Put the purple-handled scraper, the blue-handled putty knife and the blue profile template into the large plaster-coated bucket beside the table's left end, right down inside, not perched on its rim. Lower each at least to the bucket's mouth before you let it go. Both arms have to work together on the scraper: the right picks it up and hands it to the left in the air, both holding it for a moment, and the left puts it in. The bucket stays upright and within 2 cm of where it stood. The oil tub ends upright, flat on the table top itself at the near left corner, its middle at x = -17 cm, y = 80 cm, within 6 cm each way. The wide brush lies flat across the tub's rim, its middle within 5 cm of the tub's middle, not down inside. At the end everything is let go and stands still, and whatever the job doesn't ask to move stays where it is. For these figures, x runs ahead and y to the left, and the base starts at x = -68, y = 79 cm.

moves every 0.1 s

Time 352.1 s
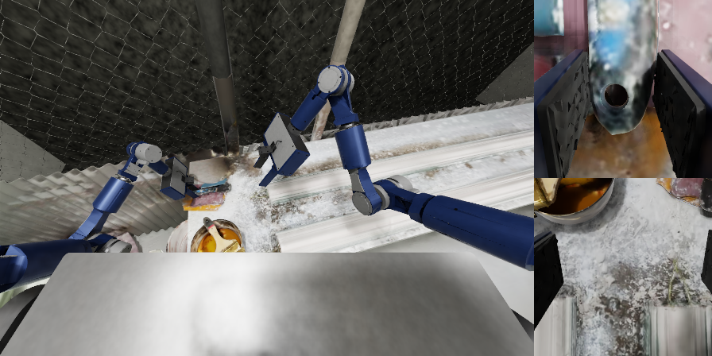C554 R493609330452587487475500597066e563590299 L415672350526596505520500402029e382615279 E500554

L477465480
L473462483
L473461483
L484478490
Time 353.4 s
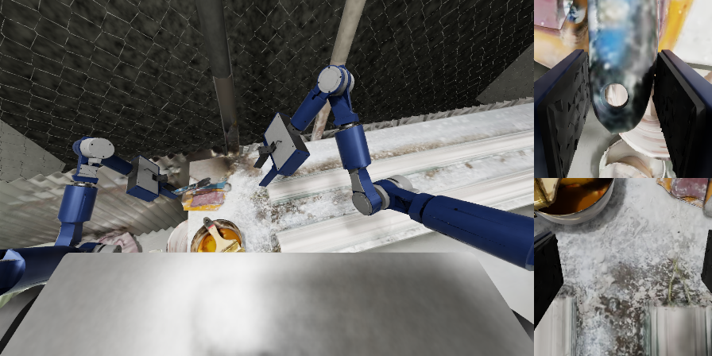C554 R493609330452587487475500597066e563590299 L400658342536593510539495408029e377618271 E500554

L485510491497481489490e512514482
L484514487496480487490e515515480
L482517483496478487490e516515477
L478518479496476487490e517515475
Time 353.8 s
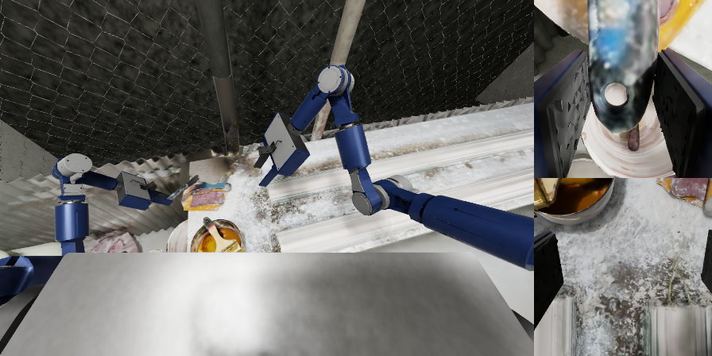C554 R493609330452587487475500597066e563590299 L392664336548586519563481425029e383624262 E500554

L477521474495475487490e518513475
L477522470494475488490e518512475
L476523465494475489490e519511475
L478523462494475490490e519509475
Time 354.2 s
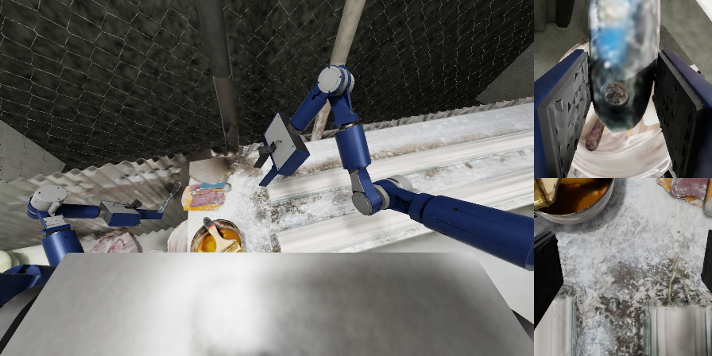C554 R493609330452587487475500597066e563590299 L383672325553579530580465451029e390628253 E500554

L480522460494476490490e518507476
L482521460494478491490e517506479
L484518461495480493490e515504482
L487515464496483494490e514503484
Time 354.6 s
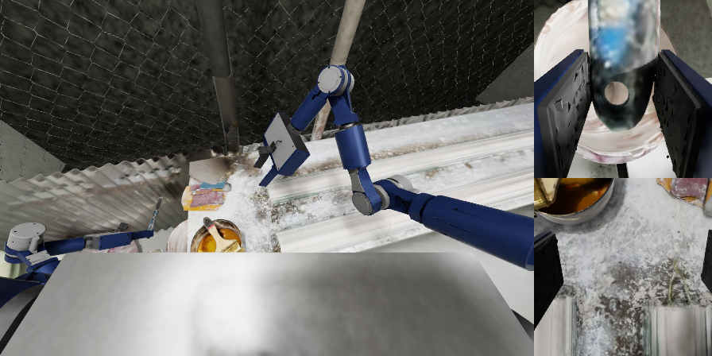C554 R493609330452587487475500597066e563590299 L374682306550575542586450486029e398631243 E500554

L490513470496487495490e510502487
L493509478497490497490e508501490
L497505486498494499490e506501494
L499502494e502500498
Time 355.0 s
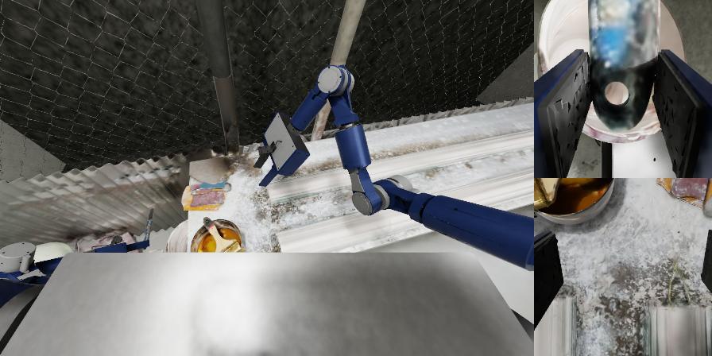C554 R493609330452587487475500597066e563590299 L372685298548575545585447499029e401632239 E500554

hold
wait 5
L502503502500501500490e500500501
L505512506499505501490e499500503
L510524510498510503490e498500507
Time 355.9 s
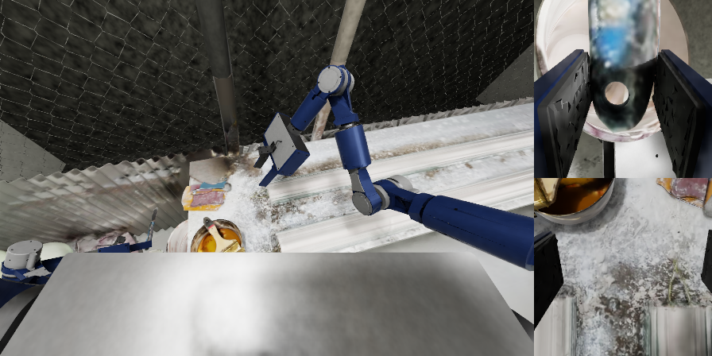C554 R493609330452587487475500597066e563590299 L374690299549576542585448496029e401632240 E500554

L516535514497515506490e499499510
L520544515497520508490e498499512
L523549512497525510490e498499514
L524552510496530513490e498498516
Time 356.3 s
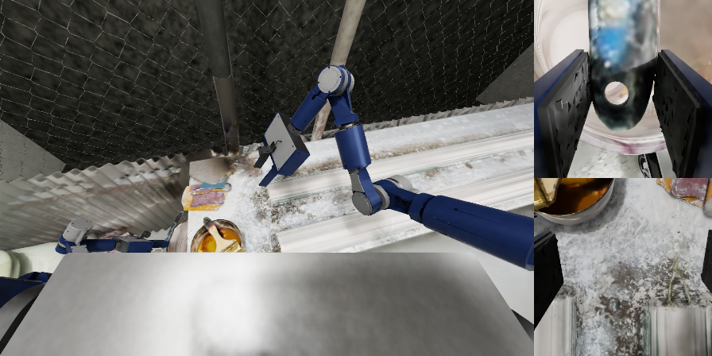C554 R493609330452587487475500597066e563590299 L382709305549585521585459468029e400631246 E500554

L522552507497534515490e498498518
L517549504499538515490e498497519
L511545503499540516490e498497519
L506540503500540516490e499497518
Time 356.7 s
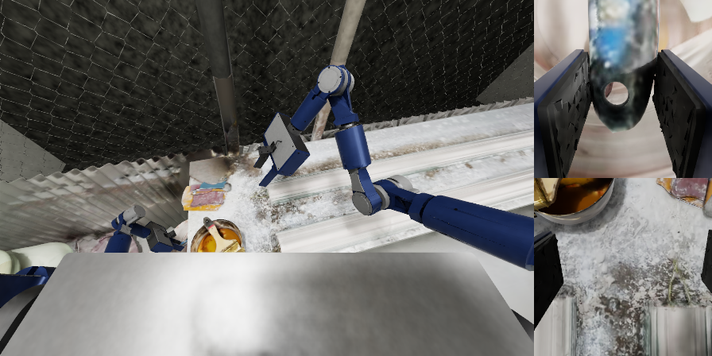C554 R493609330452587487475500597066e563590299 L389730306532595495561476424029e399630254 E500554

L500532505501539515490e501497516
L497525507502536513490e501497514
L495519508502531511490e501497512
L495512507501522508490e501498509
